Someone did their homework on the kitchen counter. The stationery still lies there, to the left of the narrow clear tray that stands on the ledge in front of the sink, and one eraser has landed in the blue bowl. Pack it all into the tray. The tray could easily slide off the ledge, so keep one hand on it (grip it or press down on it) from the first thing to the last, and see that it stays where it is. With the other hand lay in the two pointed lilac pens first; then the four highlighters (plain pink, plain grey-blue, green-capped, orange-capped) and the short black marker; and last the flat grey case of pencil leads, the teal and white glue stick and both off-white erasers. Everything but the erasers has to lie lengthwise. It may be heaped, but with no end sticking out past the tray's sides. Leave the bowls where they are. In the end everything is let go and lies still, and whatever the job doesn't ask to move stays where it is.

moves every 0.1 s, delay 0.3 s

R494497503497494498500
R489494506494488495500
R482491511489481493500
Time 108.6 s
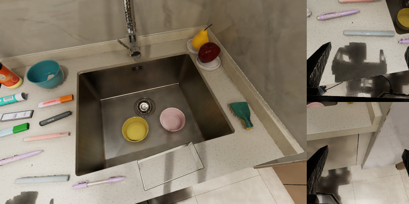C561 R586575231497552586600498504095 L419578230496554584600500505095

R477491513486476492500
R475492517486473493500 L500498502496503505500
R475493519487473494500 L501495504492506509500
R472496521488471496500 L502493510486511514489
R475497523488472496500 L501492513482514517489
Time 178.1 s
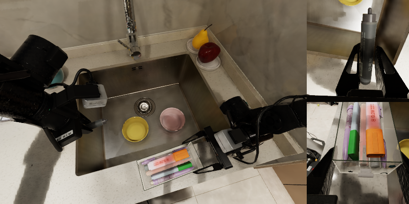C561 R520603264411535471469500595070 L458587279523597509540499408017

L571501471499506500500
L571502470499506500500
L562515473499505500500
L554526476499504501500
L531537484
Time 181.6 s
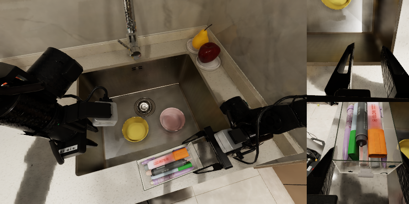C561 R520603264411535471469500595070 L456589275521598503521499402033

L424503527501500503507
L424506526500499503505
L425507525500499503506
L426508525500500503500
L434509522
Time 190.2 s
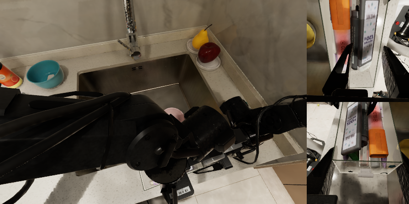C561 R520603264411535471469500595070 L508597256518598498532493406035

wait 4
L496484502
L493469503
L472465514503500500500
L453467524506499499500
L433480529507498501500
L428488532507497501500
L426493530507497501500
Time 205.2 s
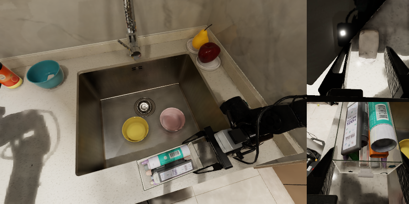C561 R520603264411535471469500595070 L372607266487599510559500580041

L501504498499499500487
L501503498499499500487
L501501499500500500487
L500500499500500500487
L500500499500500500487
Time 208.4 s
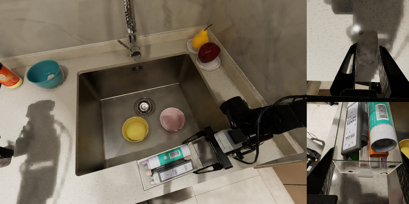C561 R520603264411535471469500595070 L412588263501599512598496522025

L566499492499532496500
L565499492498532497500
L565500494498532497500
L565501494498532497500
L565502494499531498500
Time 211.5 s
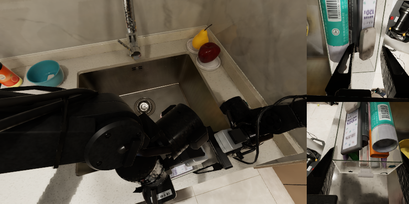C561 R520603264411535471469500595070 L500596253519598491531486406031

L443482549508474498500
L438490550509473498500
L437495548509473498500
L437496546508473498500
L437496547508473498500
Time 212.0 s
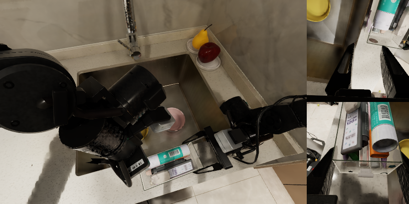C561 R520603264411535471469500595070 L484587267520598503554492416031

L437497547508473499500
L437498547508473500500
L438499546508474499500
L439499548508474499500
L438500548508474500500
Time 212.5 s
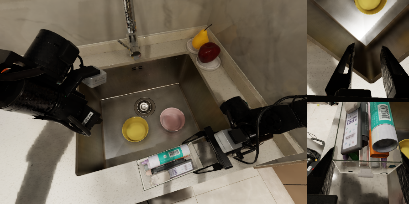C561 R520603264411535471469500595070 L455587289516596523585499447031

L438503548507474500504
L438505547507475499500
L439506546507476499500
L440507545506476500500
L448507540505479500500
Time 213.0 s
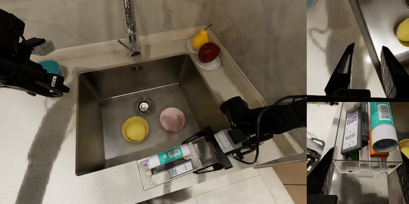C561 R520603264411535471469500595070 L426586312503592540599501489033

L455509534504483499500
L467510524501491499500
L475509518
L488507510
L495506505
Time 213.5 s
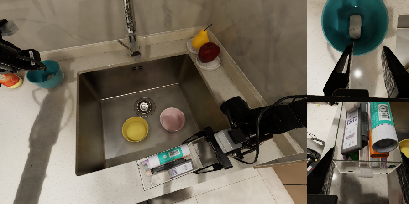C561 R520603264411535471469500595070 L401585330489587548597500523034

L499504501
hold
hold
hold
hold
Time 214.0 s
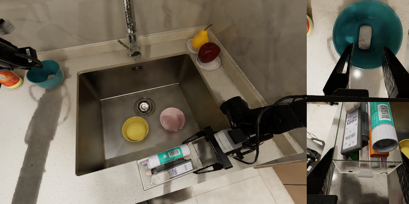C561 R520603264411535471469500595070 L397588334488588547597500525034

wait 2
L499512505499501500500
L497523510499502500500
L496538512497503500500
L496548511496504499500
L497545507496502499500
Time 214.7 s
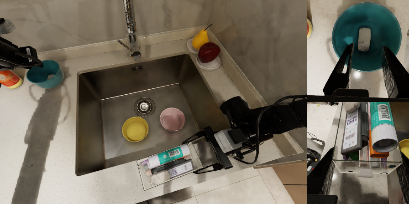C561 R520603264411535471469500595070 L397588335489587548597499524034

L498540501497501500500
L499526499
L501512498
L501502500
hold
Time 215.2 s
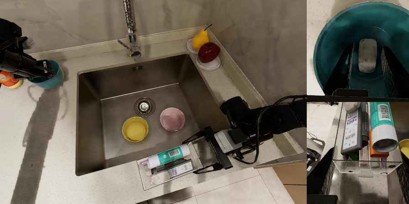C561 R520603264411535471469500595070 L395606339491589545598500520034

L500501500499500500494
L500501500499500500494
L500500501500500500487
L501502499500500500487
L501501499500500500487
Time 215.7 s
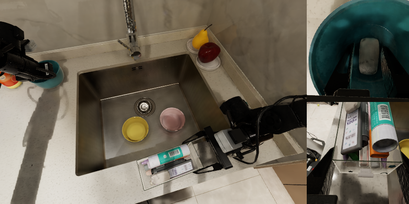C561 R520603264411535471469500595070 L395607339491589545598500520031

L500501499499499500487
L500500499499499500494
L500501500500500500494
L500491499501500500494
L500480498502500500504
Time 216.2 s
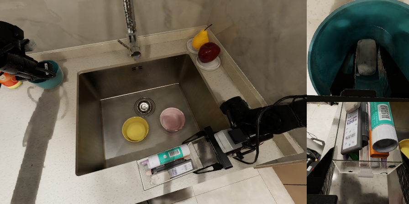C561 R520603264411535471469500595070 L395606339491589545598500520025

L501468498504500500500
L501457499506500501500
L501455500506500501500
L501459501506500501500
L501475500504500500500
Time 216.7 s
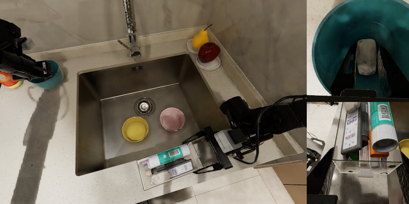C561 R520603264411535471469500595070 L395602337491589545598500520025

L500486501
L500493501
L500496501
L500496501
L500496501
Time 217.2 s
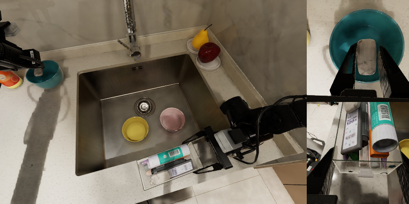C561 R520603264411535471469500595070 L396591337490586550598500520025

L500497501
hold
hold
hold
hold
L514498491499505500500
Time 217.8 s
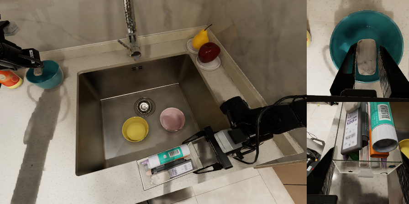C561 R520603264411535471469500595070 L396590337490586550598500519025

L528497483499510500500
L548492470499516499500
L562485464500520498500
L568482459499522498500
L568482459500523498500
L567486459500523498500
L566490458499522498500
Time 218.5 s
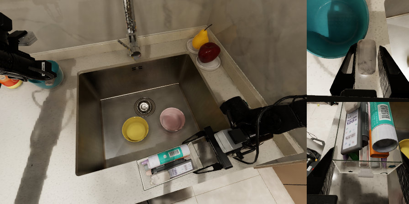C561 R520603264411535471469500595070 L413591326502588548600499498025

L566492458499522498500
L567493458499523498500
L566494457499523498500
L566495458498523498500
L566496458498523499500
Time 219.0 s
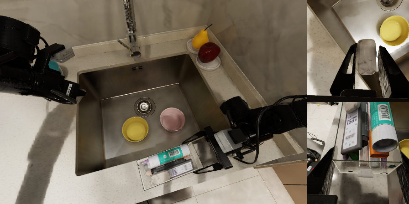C561 R520603264411535471469500595070 L444588307522589541592495461025

L566497457498523499500
L567499455497523498500
L566500455497524498500
L567502455497524499500
L567502457498523499500
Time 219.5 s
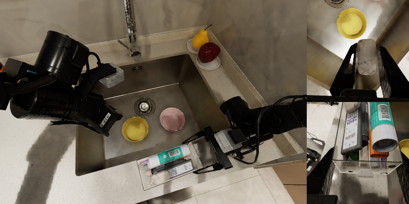C561 R520603264411535471469500595070 L475585287538588528571492431025

L565505458498523499500
L562509459497522500500
L547521468498514501500
L534532475499507501500
L516534484499503502500
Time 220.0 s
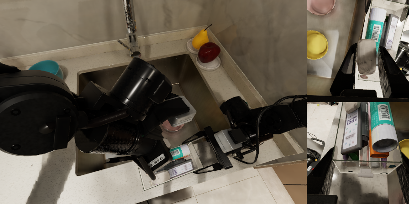C561 R520603264411535471469500595070 L505584268547588509541487410025

L505530490499502503500
L500518495
L499508498
L499503499500501500514
L500501499501501500506
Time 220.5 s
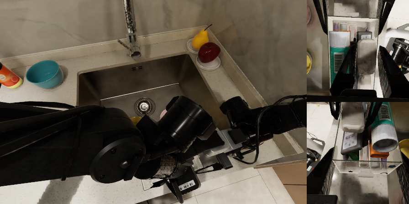C561 R520603264411535471469500595070 L517595259547588502532485406025

hold
hold
hold
hold
hold
